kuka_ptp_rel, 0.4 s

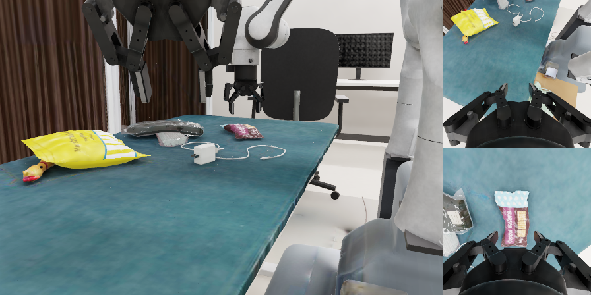R joints -10 13 4 -135 -2 148 3, 510 -300 83, -1 0 -100, -79 -61 1, 85. L joints 21 -10 32 -139 -21 114 87, 310 515 221, 17 -45 -88, -93 -36 1, 51. Camera 124 833 244, 37 -90 -23, -92 -39 0

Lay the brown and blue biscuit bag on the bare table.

R: PTP_REL {A1 -0.66, A2 3.64, A3 -0.11, A4 0.77, A5 -0.23, A6 2.68, A7 -1.54}
R: GRIP(85.0)
L: PTP_REL {A1 0.06, A2 0.00, A3 0.05, A4 0.04, A5 0.02, A6 0.00, A7 0.00}
